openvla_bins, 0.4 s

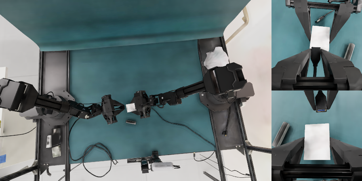R -18 96 964, -74 26 62, -18 -96 20, 42. L -78 93 924, 77 -7 63, 26 94 -21, 16. Camera 1007, -1 -22 -98

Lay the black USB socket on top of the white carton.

127 132 138 127 131 127 144 128 128 128 128 128 128 0
